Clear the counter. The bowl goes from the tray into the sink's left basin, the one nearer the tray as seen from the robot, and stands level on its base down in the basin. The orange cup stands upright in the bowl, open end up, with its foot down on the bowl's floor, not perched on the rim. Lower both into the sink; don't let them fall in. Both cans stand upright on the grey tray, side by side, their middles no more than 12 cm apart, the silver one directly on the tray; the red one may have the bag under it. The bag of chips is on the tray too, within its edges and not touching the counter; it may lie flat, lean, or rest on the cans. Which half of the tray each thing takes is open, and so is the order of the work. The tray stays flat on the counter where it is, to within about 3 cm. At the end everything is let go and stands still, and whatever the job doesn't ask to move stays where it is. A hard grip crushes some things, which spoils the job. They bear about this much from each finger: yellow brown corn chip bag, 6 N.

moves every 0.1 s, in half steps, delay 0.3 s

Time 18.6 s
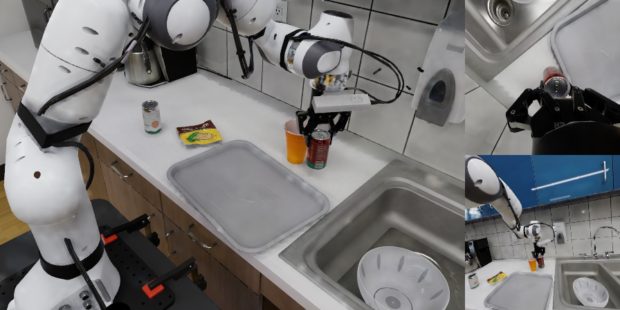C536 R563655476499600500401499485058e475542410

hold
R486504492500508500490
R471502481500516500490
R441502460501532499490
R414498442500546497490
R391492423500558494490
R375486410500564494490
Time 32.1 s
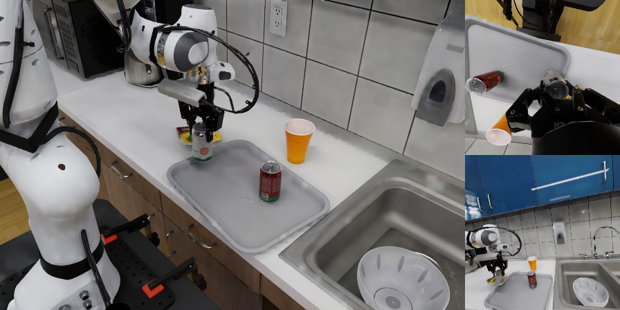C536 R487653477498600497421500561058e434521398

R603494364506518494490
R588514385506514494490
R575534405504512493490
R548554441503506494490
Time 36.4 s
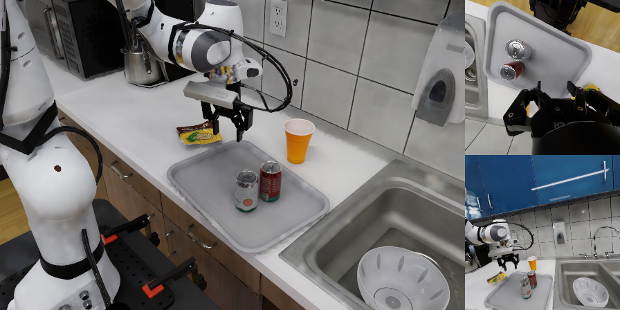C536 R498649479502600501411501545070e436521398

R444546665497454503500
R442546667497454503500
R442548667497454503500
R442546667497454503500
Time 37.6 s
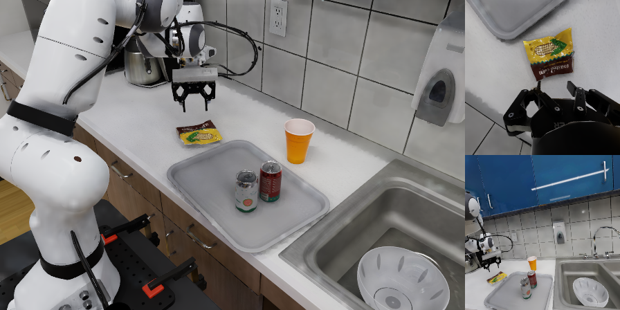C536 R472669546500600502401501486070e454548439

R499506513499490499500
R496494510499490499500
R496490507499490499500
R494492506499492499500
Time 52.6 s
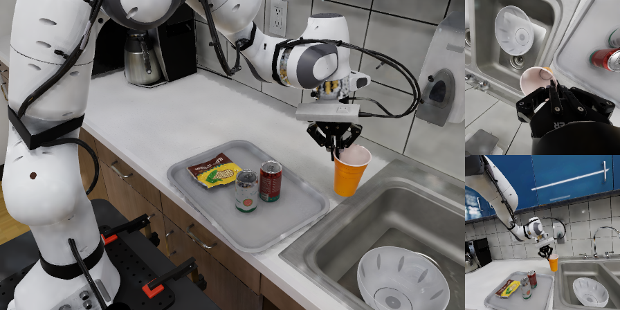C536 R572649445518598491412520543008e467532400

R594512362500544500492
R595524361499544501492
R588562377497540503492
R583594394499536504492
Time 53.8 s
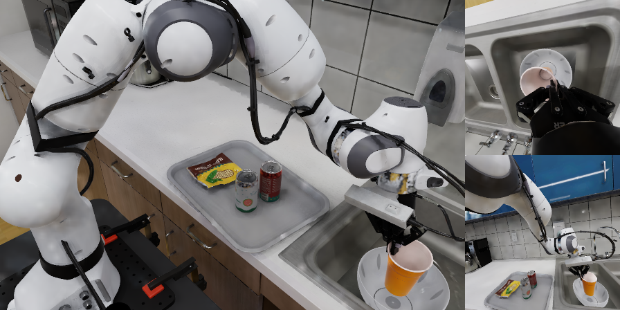C536 R593677399512598486437519576008e487548393

R526534502494502497492
R524522501494502497492
R523514502494502497492
R521512501494502497492
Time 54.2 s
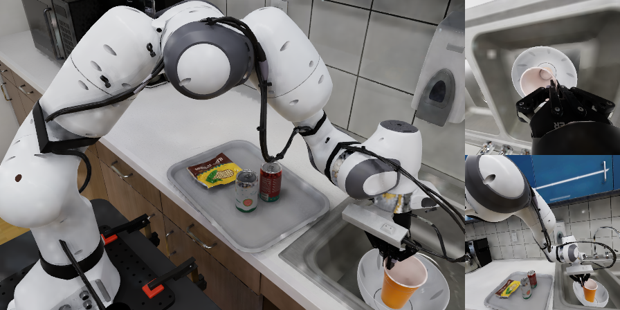C536 R594688399512598486438518576008e492555394

R520512502494502497527
R518514501494502497527
R516514501494500497526
R513512501496500499517
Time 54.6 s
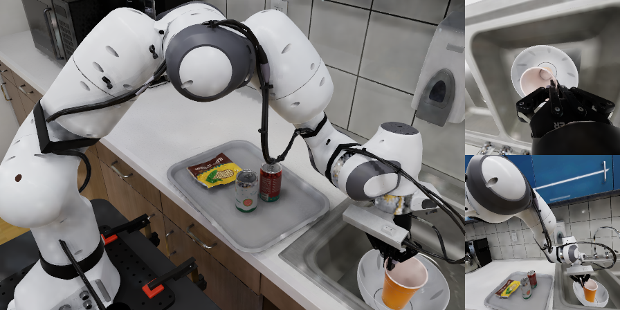C536 R595688399513598486438519577009e493556394

R508508500497500500509
R504502499
R500498497
R497496497
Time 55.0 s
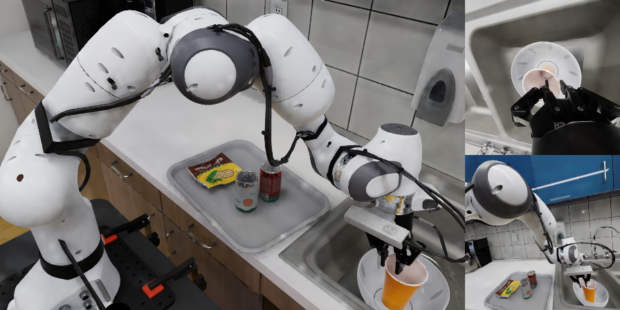C536 R597690400514598484439521576035e494558395

R496496499
R494496500
R493496499
R493496499
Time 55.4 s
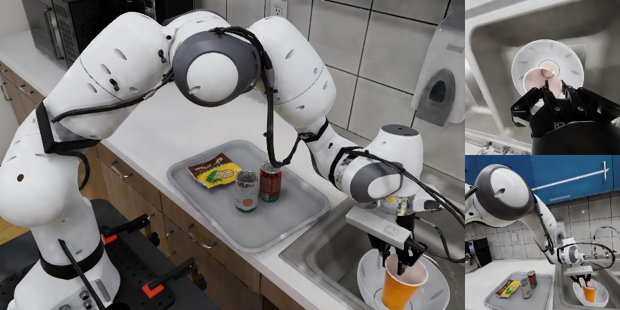C536 R598690399514598484439521576035e494558396

R493496499
R494496500
R494496500
R496496501
R497496500
R497496500
R497496500
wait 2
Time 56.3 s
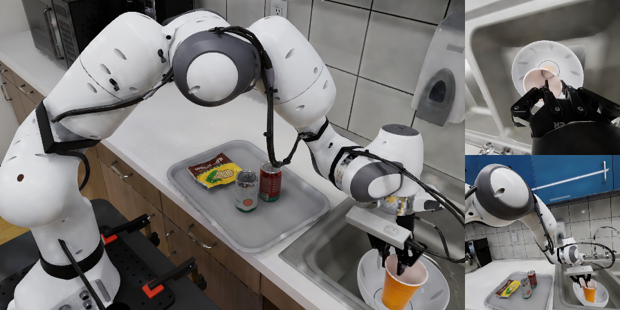C536 R598690399513598484439521576035e494558396

R496502501
R496502501
R496502501
hold
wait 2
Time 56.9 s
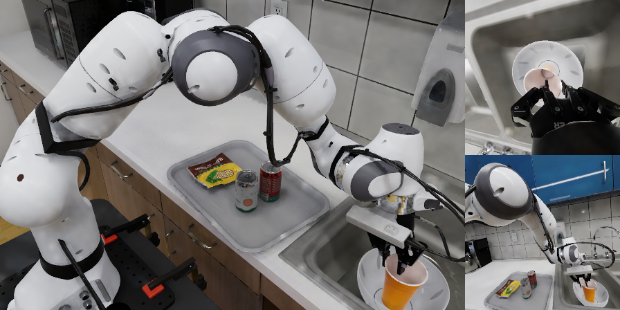C536 R597690399513598484439521576035e494558396

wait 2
R497476503
R496454507
R493416510500500500540
R487386510500500500540
R487378507500500500540
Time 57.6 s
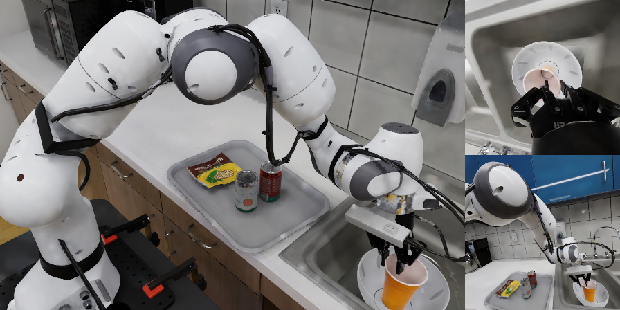C536 R597688400514598484439521576035e493556395

R485384505500500503540
R484414502500498503533
R489444500500498503525
R492476500500496503516
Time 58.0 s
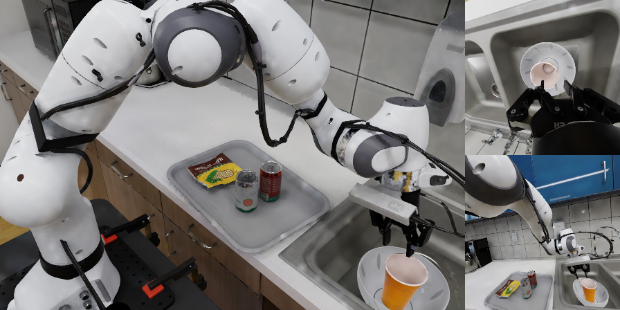C536 R597671401514598484440522577063e487549395

R493496502500496503508
R497506503
R499508501
R500504503
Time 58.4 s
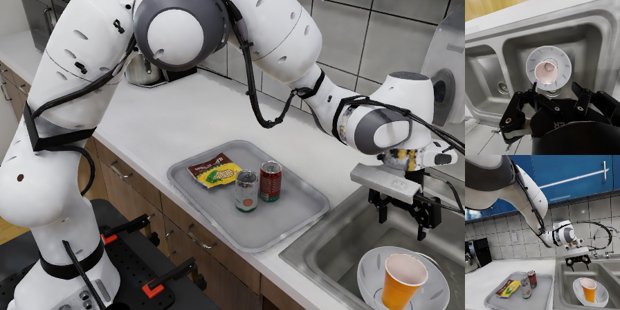C536 R596663401514598483440522577088e483544394

R503504503
R503504503
R503504503
R503504503
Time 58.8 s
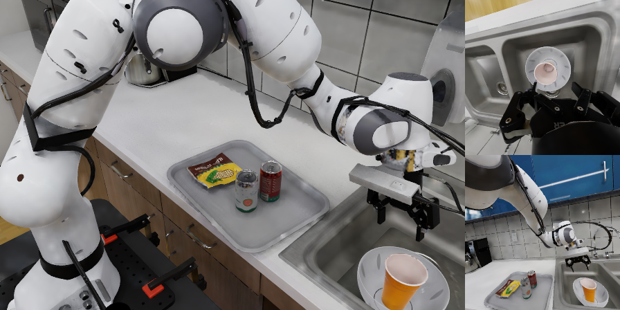C536 R595663401514598483439522577088e483544394

R503502503
R503502503
R504502501
R504502501
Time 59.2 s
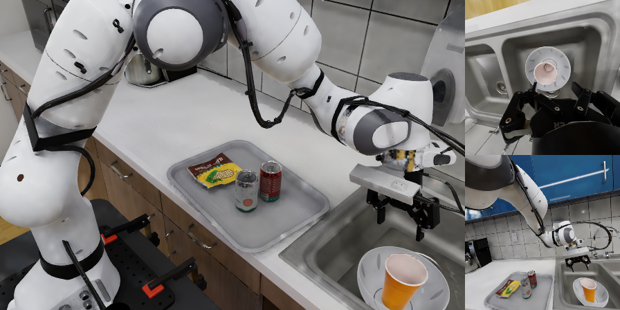C536 R595663401513598484438521576088e483544394

R504502499
R504502499
R504502499
R506500500
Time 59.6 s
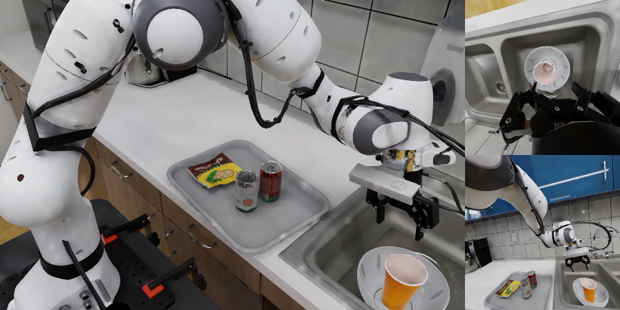C536 R595663401513598484438521576088e483544394

R506500500
R504500501
hold
hold
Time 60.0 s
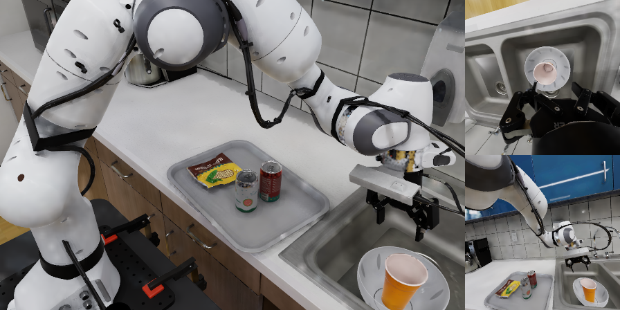C536 R595664401513598484438521576088e483544394

hold
hold
hold
hold
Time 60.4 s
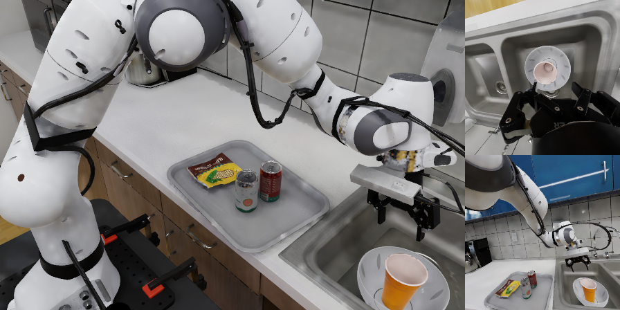C536 R596664401513598484438521576088e484544394

hold
hold
hold
hold
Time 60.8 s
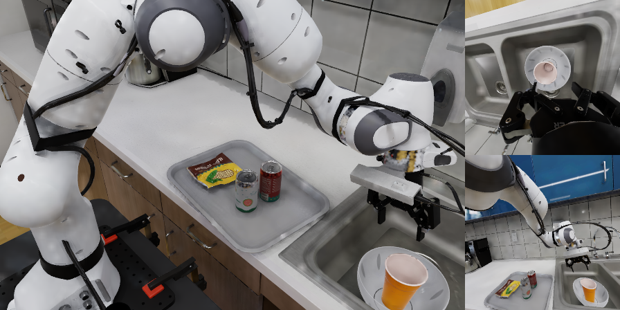C536 R596664401513598483438521576088e484544394

hold
hold
hold
hold
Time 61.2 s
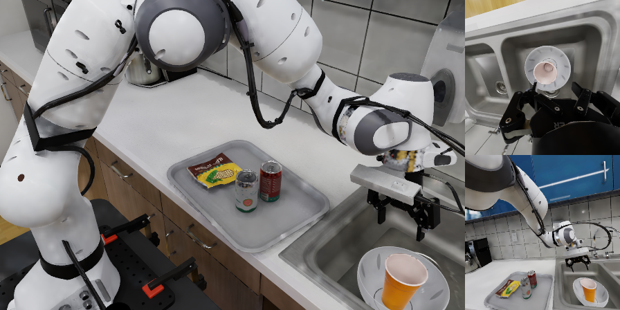C536 R596664401513598484438521576088e484544394

hold
hold
hold
hold
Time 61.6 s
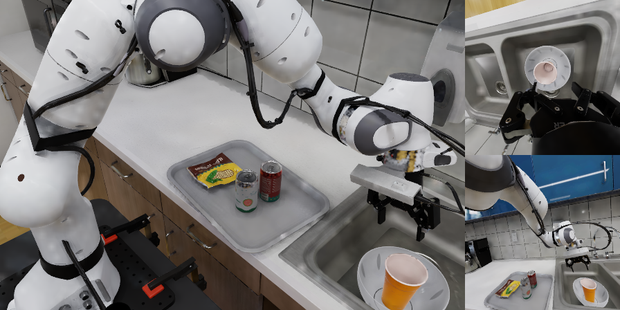C536 R596664401513598484438521576088e484544394

done
